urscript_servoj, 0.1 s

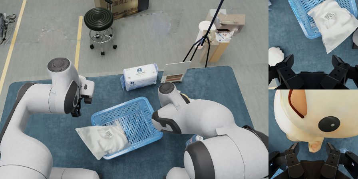R joints -16 -3 27 -156 -22 144 5, 362 -217 86, -8 -26 -96, -34 -90 27, 60. L joints 0 -41 0 -154 1 113 46, 329 254 305, -1 2 -100, -100 2 1, 85. Camera -11 4 1142, 46 1 -89, 4 -100 1
servoj([-0.2828, -0.0545, 0.4692, -2.7313, -0.3853, 2.5199, 0.0879]) # right
rq_move(74) # right
servoj([-0.0029, -0.7108, -0.0065, -2.6810, 0.0184, 1.9650, 0.7964]) # left
rq_move(0) # left

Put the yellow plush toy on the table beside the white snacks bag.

servoj([-0.2078, -0.2412, 0.4742, -2.6900, -0.1721, 2.3059, -0.0654]) # right
